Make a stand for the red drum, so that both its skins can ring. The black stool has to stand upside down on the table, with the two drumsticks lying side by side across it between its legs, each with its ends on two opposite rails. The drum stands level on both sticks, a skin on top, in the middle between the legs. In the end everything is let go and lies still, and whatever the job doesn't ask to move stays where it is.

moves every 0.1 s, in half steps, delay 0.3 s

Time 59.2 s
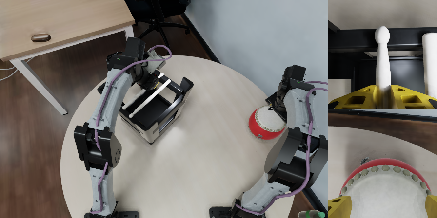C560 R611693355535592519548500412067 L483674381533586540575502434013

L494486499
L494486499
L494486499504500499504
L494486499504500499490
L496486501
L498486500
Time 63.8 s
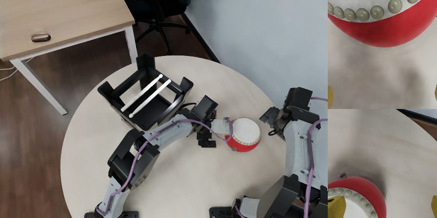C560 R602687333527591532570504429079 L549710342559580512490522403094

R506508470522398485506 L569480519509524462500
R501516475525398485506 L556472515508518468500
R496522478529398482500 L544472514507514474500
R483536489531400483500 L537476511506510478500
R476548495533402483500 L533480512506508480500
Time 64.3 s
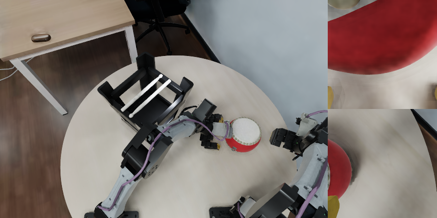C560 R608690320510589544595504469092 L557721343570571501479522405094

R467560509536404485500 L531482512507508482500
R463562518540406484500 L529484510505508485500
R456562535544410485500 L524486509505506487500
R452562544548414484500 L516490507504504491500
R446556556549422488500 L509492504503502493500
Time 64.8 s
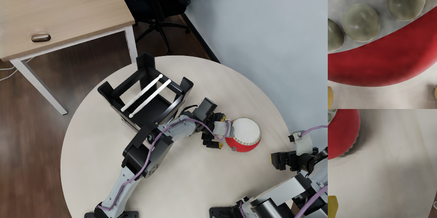C560 R608700313489583554598499520093 L560719343574567499477524406094

R443550563547428488500 L505496503
R446536564543440491500 L502500502
R449526559538452496500
R462514544531466500500
R468506535525476501500
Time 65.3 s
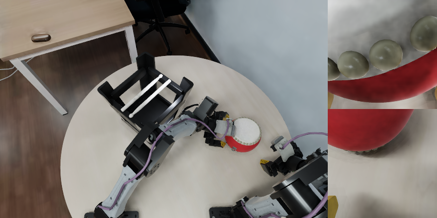C560 R600715320467573559578486562093 L562717344578563499476527407094

R476500523519486504500
R479496517513490505500
R477498509510494508500
R477498507506494511500
R475498505506494511500
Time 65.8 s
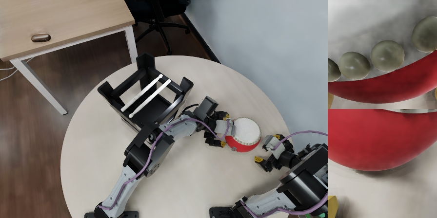C560 R597718326460568561565474571093 L563717344578563499476527407094

R477498507506494511500
R478498504504496511500
R484498501502498510500
R489498498501500506500
R493500497
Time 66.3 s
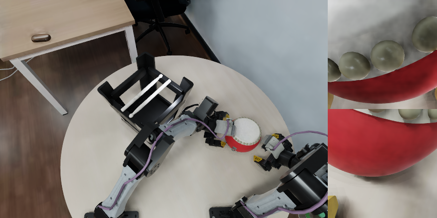C560 R596718327458566563564472572093 L563717345578563499476527407094

R495500497
hold
hold
hold
R491502506 L500504502
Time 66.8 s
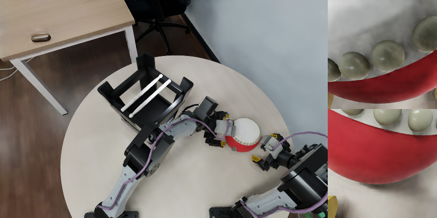C560 R594718327456563563564473572093 L563717345578563499476527407094

R480506512 L502510502500498500500
R473508516 L506510501
R480504520501502496500 L510508498
R489496525505504493500 L517502494
R495492526504506491500 L525494491
R496488521505506493500 L528486488
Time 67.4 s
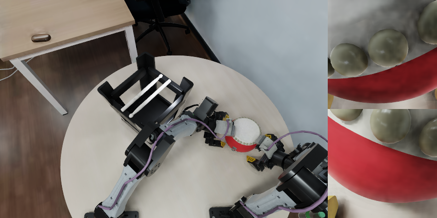C560 R588720327452563561563477574093 L562719345577564499477527407094

R497486517505504495500 L531482483501502494500
R501486514505504497500 L529482482501504494500
R500486508 L527478482500504492500
R499486506 L525478485500504492500
R499486506 L525478485500504492500
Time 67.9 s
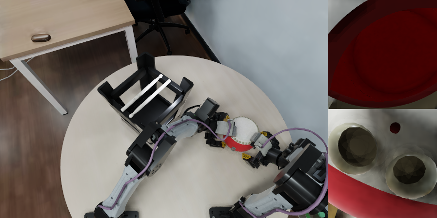C560 R585720330453563562564476573094 L563720345576564500478526406094

R499488506 L523478485502504491500
R499488506 L523478485502504491500
R499490506 L523478485502504491500
R499494506 L523480485502506491500
R499496504 L522480485502506491500
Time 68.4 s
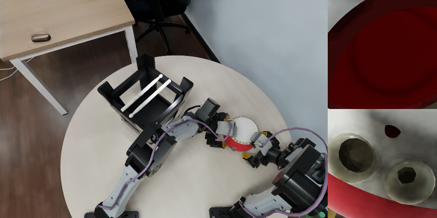C560 R585719330454563563565476572094 L564720344576564500478525406094

R496498503 L520480486502508491500
R496498503 L518480488503508493500
R494498501 L516482489503508493500
R494498501 L516482489503508493500
R494498501 L516482489503508493500
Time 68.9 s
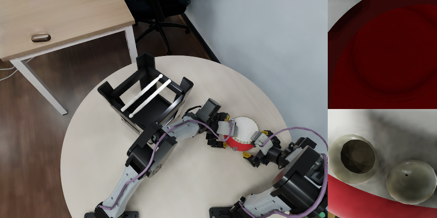C560 R586718331456563564565474571094 L564720344576565501480525405094

R494498501 L514482489503508493500
R494498499 L514484489503508493500
R494500499 L514484489503508493500
R494500499 L514484489503508493500
R494500499 L512484489503508493500
R494500499 L512484489503508493500
R494500499 L512484489503508493500
R494500499 L512484489503508493500
R494500499 L512486489503508493500
R494500499 L512486487503508493500
R494500499 L512486489503508493500
R494500499 L512486487501508496500
R493490497 L513472485501508496500
R493478497 L512456481501508496500
R493468497 L511444482501508496500
R493458497497496505500 L509434482502508498500
R491460498497496507500 L507426482502506498500
R492462500499496506500 L507422482501506496500
